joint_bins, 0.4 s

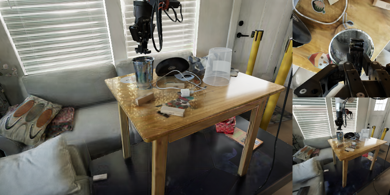R joints -3 28 26 -68 -11 100 6, 690 197 168, 9 6 -99, -28 96 3, 22. Camera 147 599 310, 71 -52 -48, -62 -78 -7

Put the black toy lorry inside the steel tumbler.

130 127 125 126 129 130 128 1
